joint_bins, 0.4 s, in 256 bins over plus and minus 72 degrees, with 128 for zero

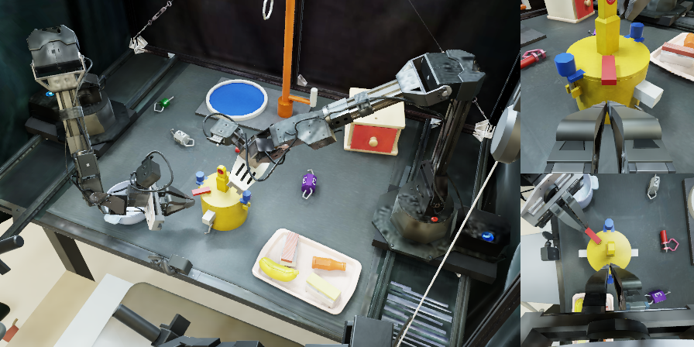R joints 24 1 25 -26 37 46, -130 -54 136, 5 52 -85, 100 -7 1, 0. L joints -48 33 16 77 73 -136, -178 47 72, 60 -72 -35, -77 -64 -1, 0. Camera -772 -386 948, 62 26 -74, 39 -92 0

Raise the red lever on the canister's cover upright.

128 128 129 128 128 128 0 128 123 128 127 129 134 0
